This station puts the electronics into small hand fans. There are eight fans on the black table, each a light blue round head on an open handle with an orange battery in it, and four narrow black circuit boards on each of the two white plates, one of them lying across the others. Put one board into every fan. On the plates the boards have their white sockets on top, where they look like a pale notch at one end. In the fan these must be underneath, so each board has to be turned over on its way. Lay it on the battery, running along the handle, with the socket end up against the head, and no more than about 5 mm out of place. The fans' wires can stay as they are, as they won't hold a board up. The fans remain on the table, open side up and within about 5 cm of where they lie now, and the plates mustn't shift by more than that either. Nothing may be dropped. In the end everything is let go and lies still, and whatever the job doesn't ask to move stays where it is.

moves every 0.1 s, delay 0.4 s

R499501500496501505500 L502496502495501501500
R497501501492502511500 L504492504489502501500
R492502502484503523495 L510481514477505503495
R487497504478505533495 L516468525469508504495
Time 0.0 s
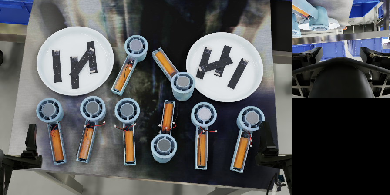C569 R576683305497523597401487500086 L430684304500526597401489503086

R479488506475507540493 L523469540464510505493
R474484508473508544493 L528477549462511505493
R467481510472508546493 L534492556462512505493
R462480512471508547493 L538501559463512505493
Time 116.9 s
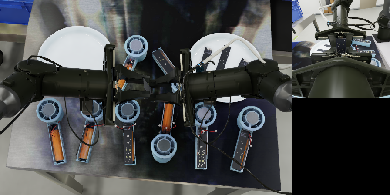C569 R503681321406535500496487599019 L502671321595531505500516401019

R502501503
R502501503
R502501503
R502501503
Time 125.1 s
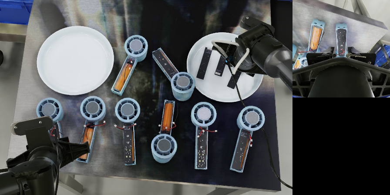C569 R565713353515596523412502548018 L451700297487587547402497478030

R507503514506495497490 L506496515507508503500
R507503514506495497490 L506496515507508503500
R507502514506495497490 L506496515507508503500
R507503514506495497490 L506496514506508503500
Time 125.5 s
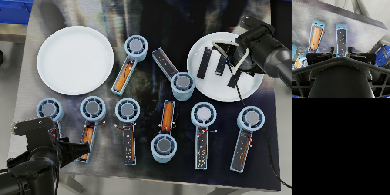C569 R565713353515596524412502547018 L451700297487587547402497478030

R507503514506495497490 L505496511505506502500
R507503514506495497490 L503497509504505502500
R507503514506495497490 L502497507503504502500
R507503514506495497490 L502497507503504502500
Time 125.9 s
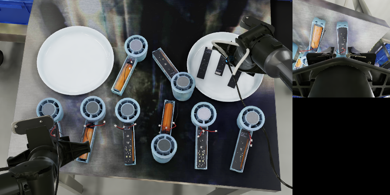C569 R565713354515596524412502547018 L451699298488586549402498480030

R507503514506495497490 L501498507503504502500
R507502514506495497490 L501498507503504502500
R507503514506495497490 L502498507503504502500
R507503514506495496490 L501498507503504503500
R507503514506495496490 L501498507503504502500
R507503514506495497490 L501497507503504502500
R506493516508494497507 L499499502499498501500
R506484519509493496500 L498500498494493499500
R503476517509494498500 L503499488484483492525
R500467514509496500500 L507499478476476486525
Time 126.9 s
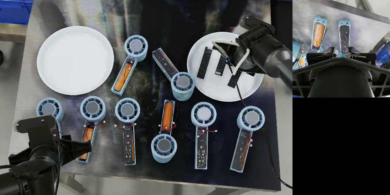C569 R565713354515596524412502547018 L452699299489586550402498482030

R487460508508500509500 L522497473470473478512
R475457502508504516500 L535496471467473473500
R460457493506506525500 L551492480468474466500
R450457487504509530500 L561488489471474462500
